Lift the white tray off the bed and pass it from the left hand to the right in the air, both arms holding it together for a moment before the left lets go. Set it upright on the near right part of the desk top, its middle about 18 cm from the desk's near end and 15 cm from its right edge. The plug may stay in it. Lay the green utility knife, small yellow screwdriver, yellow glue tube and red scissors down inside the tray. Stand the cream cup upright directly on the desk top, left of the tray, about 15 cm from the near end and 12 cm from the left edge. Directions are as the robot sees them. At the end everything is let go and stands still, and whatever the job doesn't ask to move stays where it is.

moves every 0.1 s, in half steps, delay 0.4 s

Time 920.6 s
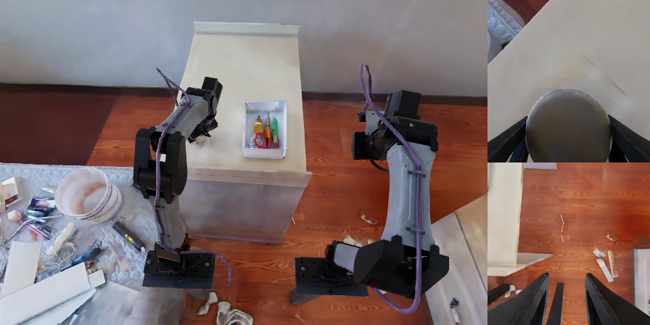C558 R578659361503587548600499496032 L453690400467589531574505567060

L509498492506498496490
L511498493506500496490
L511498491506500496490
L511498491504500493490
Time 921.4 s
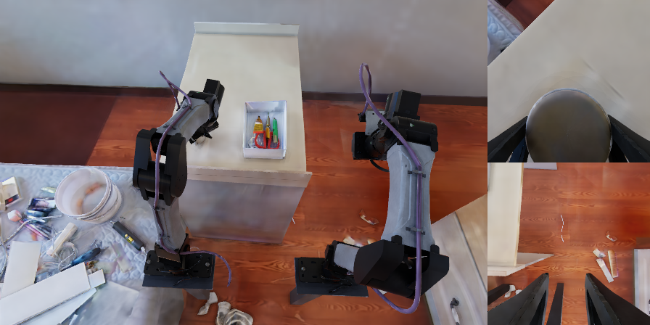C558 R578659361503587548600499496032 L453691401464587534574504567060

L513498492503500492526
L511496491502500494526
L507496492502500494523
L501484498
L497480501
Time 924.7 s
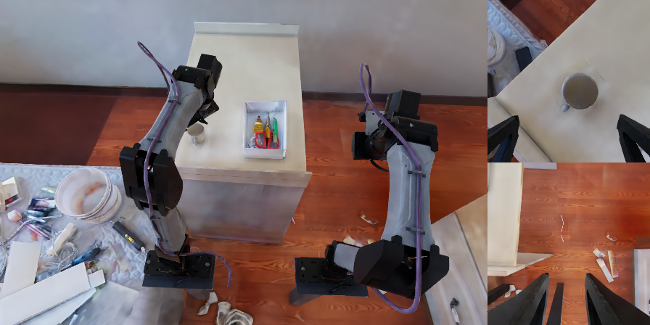C558 R578659361503587548600499496032 L454664393467587536573500568085

hold
hold
hold
hold
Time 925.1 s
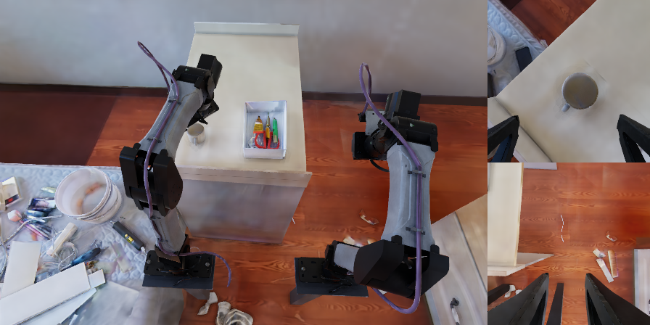C558 R578659361503587548600499496032 L454664393467587536573500568085

hold
hold
hold
hold
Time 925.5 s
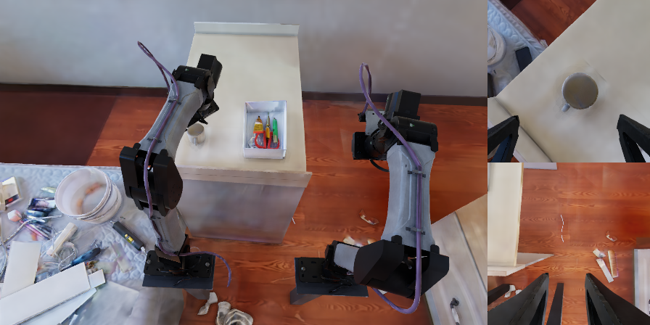C558 R578659361503587548600499496032 L454664393467587536573500568085

done
